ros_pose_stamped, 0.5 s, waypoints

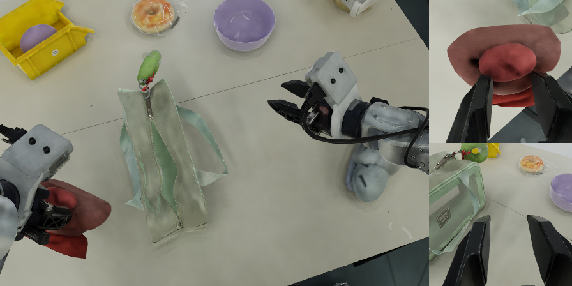R 367 -121 204, 75 54 -39, 58 -81 -1, 33. L 284 217 216, 17 -21 -96, -73 -68 2, 31. Camera 99 62 695, 41 -12 -90, -29 -96 0
right_pose: {position: {x: 0.3668, y: -0.1211, z: 0.2043}, orientation: {x: -0.794, y: -0.254, z: -0.524, w: 0.172}}
right_gripper: {position: 0.0331}
left_pose: {position: {x: 0.2840, y: 0.2171, z: 0.2156}, orientation: {x: 0.909, y: -0.395, z: 0.120, w: 0.064}}
left_gripper: {position: 0.0310}

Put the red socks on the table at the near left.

right_pose: {position: {x: 0.3823, y: -0.0098, z: 0.2013}, orientation: {x: -0.835, y: -0.150, z: -0.519, w: 0.105}}
right_gripper: {position: 0.0326}
left_pose: {position: {x: 0.2700, y: 0.2923, z: 0.1302}, orientation: {x: 0.928, y: -0.372, z: 0.016, w: 0.013}}
left_gripper: {position: 0.0000}
